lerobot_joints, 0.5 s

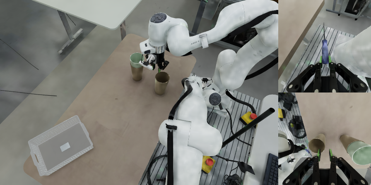R joints 23 -21 4 -131 3 106 -58, 374 -211 208, -7 1 -100, 99 -9 -7, 32. L joints -66 41 -15 -100 77 165 -80, 101 -343 -53, 25 -53 -81, -90 -43 1, 25. Camera 155 420 1056, 24 -45 -86, -88 -47 0
{"right_j1.pos": 23.2, "right_j2.pos": -21.1, "right_j3.pos": 4.1, "right_j4.pos": -130.7, "right_j5.pos": 2.6, "right_j6.pos": 106.0, "right_j7.pos": -57.8, "right_grip.pos": 39, "left_j1.pos": -66.4, "left_j2.pos": 40.6, "left_j3.pos": -15.0, "left_j4.pos": -100.0, "left_j5.pos": 76.7, "left_j6.pos": 164.5, "left_j7.pos": -80.2, "left_grip.pos": 30}

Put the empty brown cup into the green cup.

{"right_j1.pos": 23.2, "right_j2.pos": -20.8, "right_j3.pos": 4.3, "right_j4.pos": -135.0, "right_j5.pos": 2.9, "right_j6.pos": 110.8, "right_j7.pos": -57.6, "right_grip.pos": 39, "left_j1.pos": -62.3, "left_j2.pos": 33.8, "left_j3.pos": -19.5, "left_j4.pos": -108.1, "left_j5.pos": 68.9, "left_j6.pos": 162.0, "left_j7.pos": -72.0, "left_grip.pos": 1}
